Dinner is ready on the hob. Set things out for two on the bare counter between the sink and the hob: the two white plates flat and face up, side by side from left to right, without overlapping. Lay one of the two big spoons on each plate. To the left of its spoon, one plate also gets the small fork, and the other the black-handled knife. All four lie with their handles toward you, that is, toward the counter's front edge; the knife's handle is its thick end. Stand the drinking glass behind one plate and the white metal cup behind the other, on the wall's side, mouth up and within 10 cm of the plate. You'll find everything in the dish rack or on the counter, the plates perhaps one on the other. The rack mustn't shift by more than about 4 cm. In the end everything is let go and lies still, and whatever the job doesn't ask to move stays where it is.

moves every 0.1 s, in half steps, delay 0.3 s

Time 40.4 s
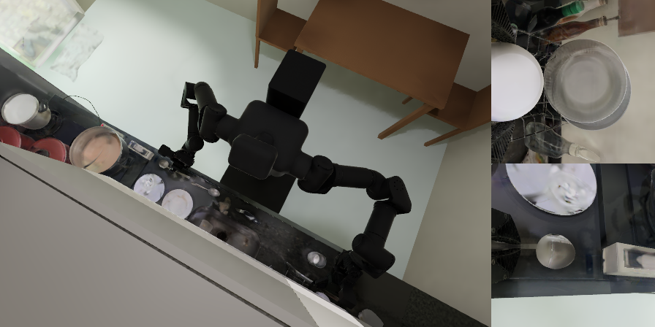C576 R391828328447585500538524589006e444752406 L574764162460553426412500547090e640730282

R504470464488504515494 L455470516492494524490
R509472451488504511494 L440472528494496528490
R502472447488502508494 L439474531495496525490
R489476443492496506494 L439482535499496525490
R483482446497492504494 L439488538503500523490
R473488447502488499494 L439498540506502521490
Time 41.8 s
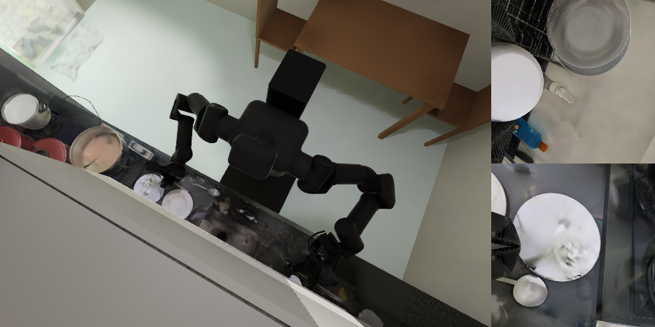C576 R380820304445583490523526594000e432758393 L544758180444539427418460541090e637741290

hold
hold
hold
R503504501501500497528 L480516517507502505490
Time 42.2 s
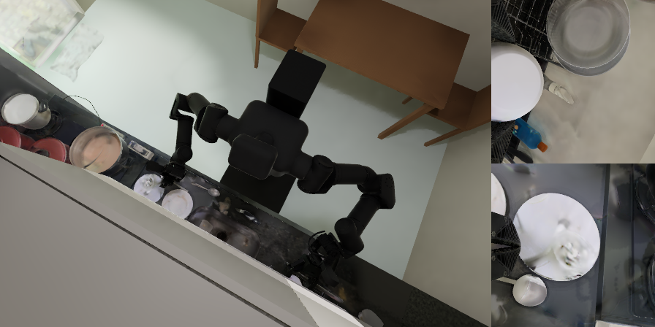C576 R381821304447584491523525594000e432758393 L544758181444539427418459541090e637741289

R505506504501502493528 L461528533514502511490
R505506504503504492523 L449536542518502513490
R503504505503504492510 L449534542516502514490
R504506503503502492500e480488497 L450536543518504513490
R501506506504502494500e478484496 L450536543518504513490
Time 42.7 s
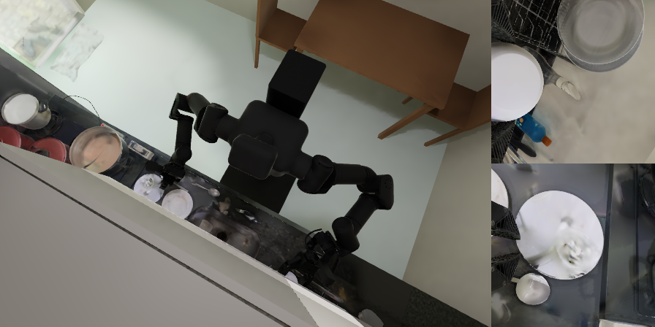C576 R382822304449586492524524594022e431757393 L539762185442541430420453538090e637742289

R504506507504502494500 L451534541518504513490
R505506506503502492500 L449534542519504515490
R503506505503502492500 L449534542519504515490
R501504506503502492500e477484494 L450536543519504515490
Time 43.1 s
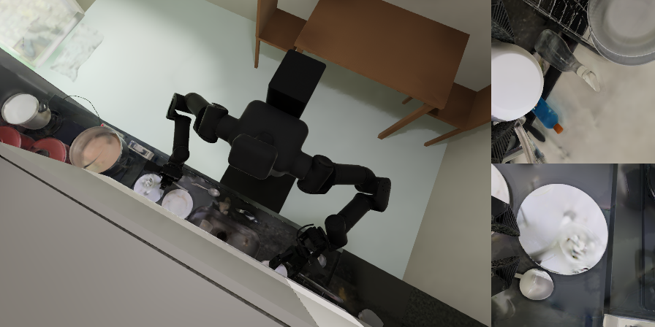C576 R383823305454589494527520594027e429756392 L529768193437543436426441533090e635745289

R503506505503504492500e472478494 L450536543520504517490
R503504505504502494500 L450536543521504519490
R505506504504502491500 L452538542523504518490
R503506505504502491500 L454538542523504519490
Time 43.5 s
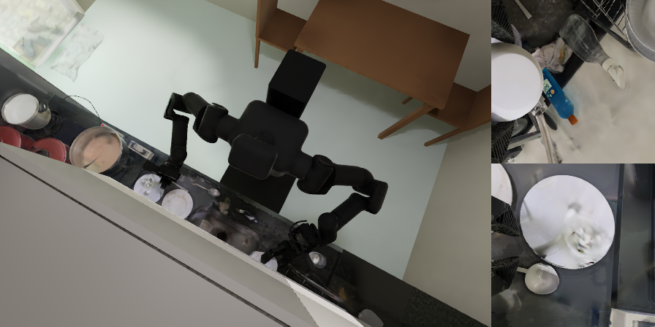C576 R384824306460592496530517594028e426754392 L520775201431544443434429526090e634748288

R500504504504502494500e472476494 L454536542522504520490
R503506505503502492500e468470494 L454538542522504520490
R503504505504500494500 L454538542521504519490
R501506506504502494500 L455538539521504519490
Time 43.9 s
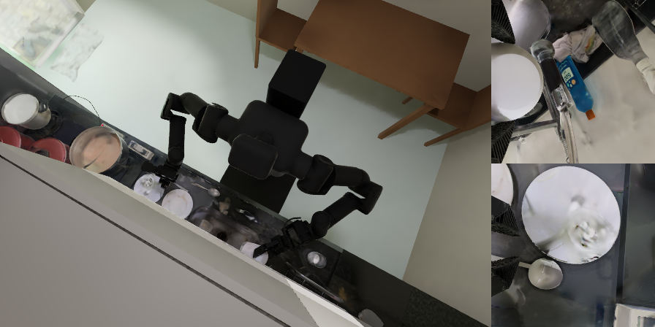C576 R385826307466594499533513594028e423752391 L510782209423542452445418516090e631753289

R503506505503504492500e477476494 L453538540521504519490
R503506505503504492500e471468492 L453538540521506519490
R500504504504500494500 L449536542519506520490
R503506505503502492500 L451536541519504520490
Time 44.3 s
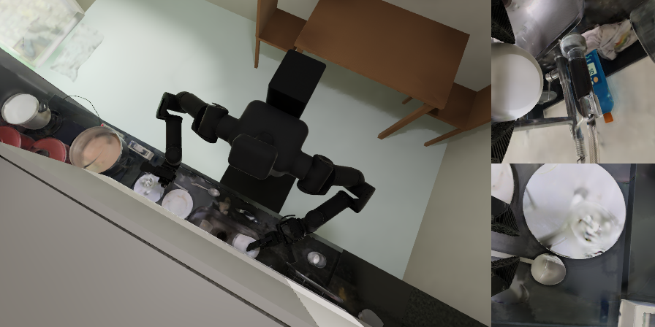C576 R386827308471596501535509593028e419749390 L501790217417538459457410504090e626759291

R503506505501502493500 L450538543519506520490
R503506505503502492500e473468491 L452538542518506518490
R502504504e467462488 L472524523512504510490
R496500505503500501500 L473518523512502510490
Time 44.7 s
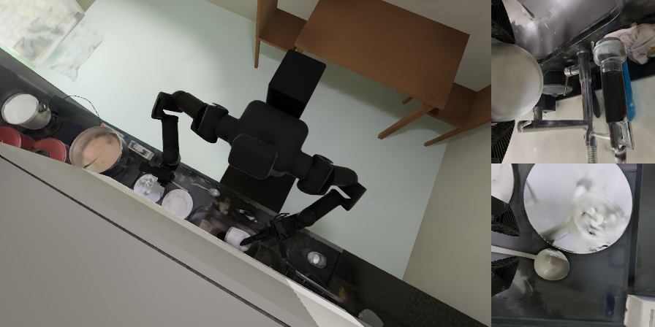C576 R387828309477597504537505593028e415745388 L491797225411531467470405493090e621765293

R502504504501502497500 L470518524511502512490
R506504504502502495500e482478491 L469522532513504512490
Re478470489 L481514516505504506490
R496498502 L484510513505502506490
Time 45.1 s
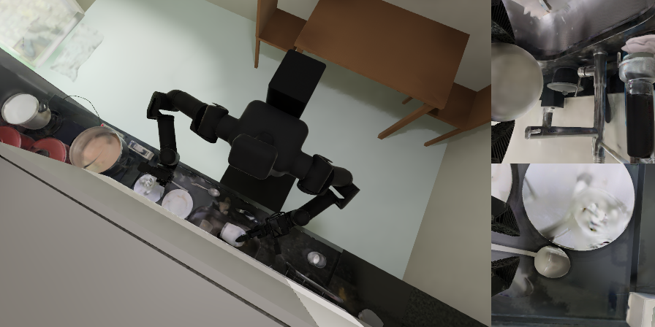C576 R388829310481598505538503592028e411740387 L485802230408525471478404485090e616770294

R501502502501500497500 L483510515505502506490
R504504503 L482510518505502506490
Re486478489 L487508514505502506490
R500502500501500497500e483474489 L488508513505502504490
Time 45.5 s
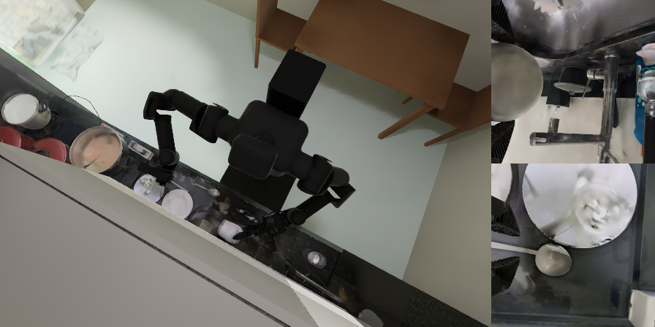C576 R388830311483598506539501592028e409736386 L481805233406522473483403481090e613772295

R499500503 L488508513505502504490
L487506514505502504490
L488506513505502504490
R504502503e492488493 L493502508
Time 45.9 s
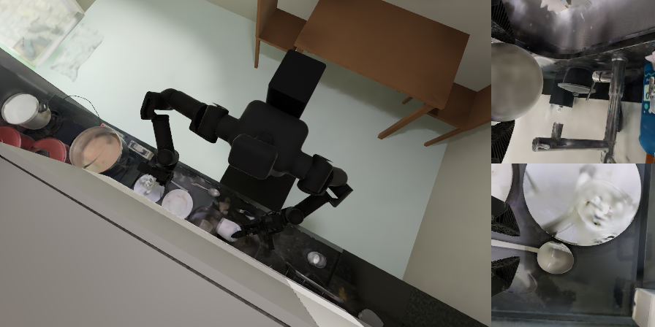C576 R388830311485599506540500592028e407734385 L478807235405520475486404478090e611773295

Re492488493 L496502505
L497498504
L498498505
L498498505
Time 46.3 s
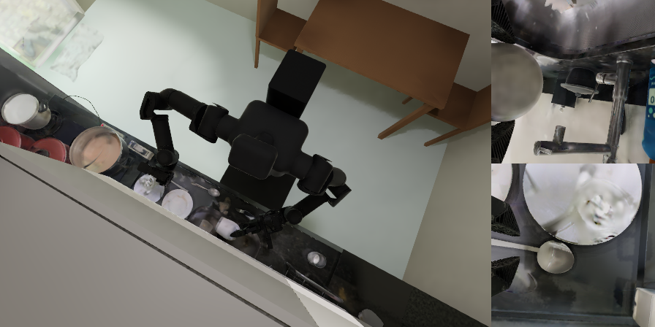C576 R389830311485599507540500592028e407733384 L477808236405519475487404476090e609774295

L498498505
L497500504
hold
hold
hold
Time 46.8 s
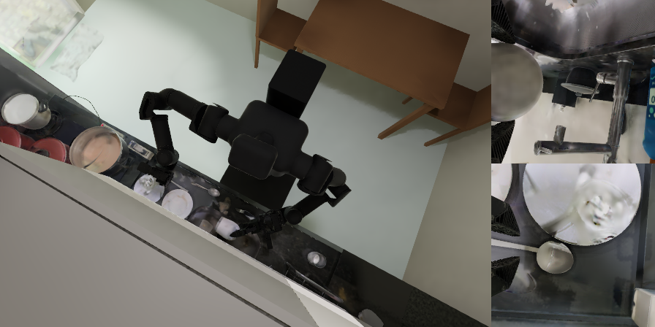C576 R388830311485599507539500592028e406732384 L477808236405518476488404476090e609774295

hold
R502514499501502497500
R502524499
R502526499
R502516499
R502514499
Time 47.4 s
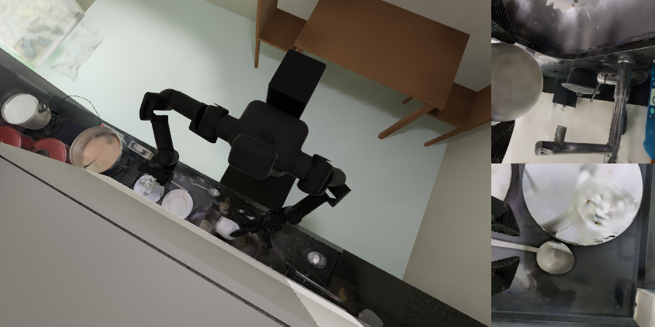C576 R389832311486599507540499592028e406733384 L477808237405518476488404476090e609774295

R500514500e497500495
R502516499e497500495
R498514501
R498514501
